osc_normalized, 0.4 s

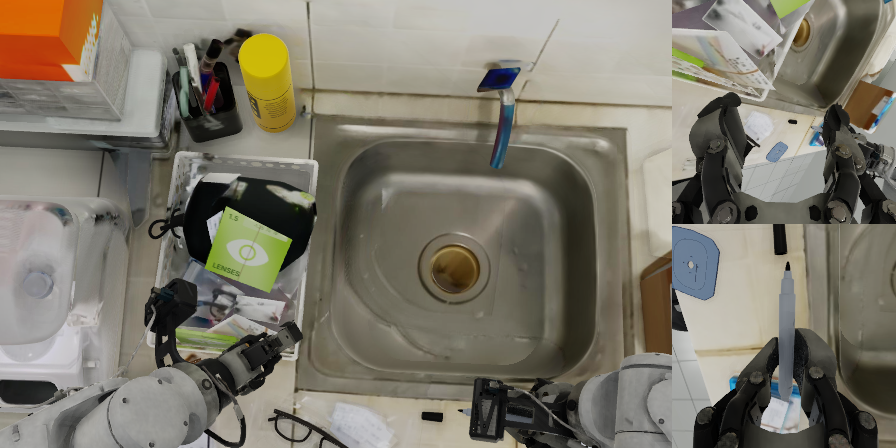R 245 -228 49, -4 43 -90, 98 -15 -11, 13. L 327 73 141, 41 -49 -77, 40 -66 64, 67. Camera 235 -3 1118, 24 0 -97, 1 -100 0

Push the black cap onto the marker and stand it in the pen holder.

[0.233, 0.199, 0.124, 0.157, 0.225, -0.056, 1.00, -0.135, -0.217, -0.109, -0.065, 0.239, 0.139, 0.06]
